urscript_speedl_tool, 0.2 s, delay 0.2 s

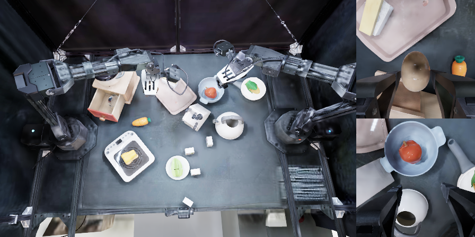R 190 822 451, -18 98 10, 84 10 53, 56. L -120 855 442, -5 100 4, 3 4 -100, 41. Camera 974, 0 94 34, 100 0 0

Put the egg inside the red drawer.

speedl(in_tool([0.000, 0.000, 0.000, 0.00, 0.00, 0.00]), a=5) # right
rq_move(29) # right
speedl(in_tool([-0.068, 0.035, -0.025, 0.04, -0.07, 0.72]), a=5) # left
rq_move(253) # left
